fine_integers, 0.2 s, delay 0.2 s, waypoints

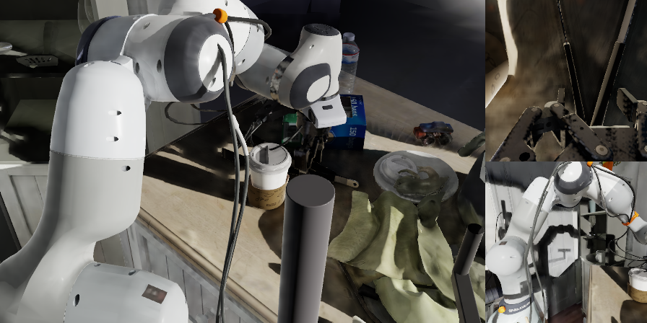R 530 -389 15, 0 0 -100, 84 -54 0, 66. Camera -445 -163 836, 78 -6 -63, -7 -100 0
52978,-38850,1517,27523,15097,-36,6573

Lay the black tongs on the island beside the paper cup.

52978,-38850,10517,27543,15121,-53,6515
